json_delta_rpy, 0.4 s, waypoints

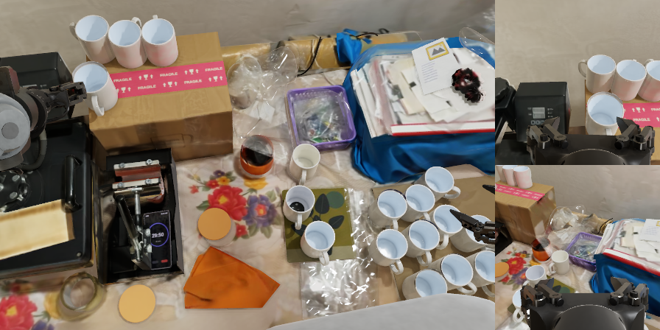R 296 -443 368, 73 32 -60, 40 -92 0, 89. L 651 303 423, 76 -2 -65, -4 -100 -2, 88. Camera 110 17 1087, 42 -7 -91, -18 -98 0

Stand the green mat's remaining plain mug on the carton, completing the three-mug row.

{"left": {"position": {"x": -42.9, "y": 25.7, "z": 35.7}, "rotation": {"roll": -1.3, "pitch": -0.9, "yaw": -0.8}, "grip": 1.00}}
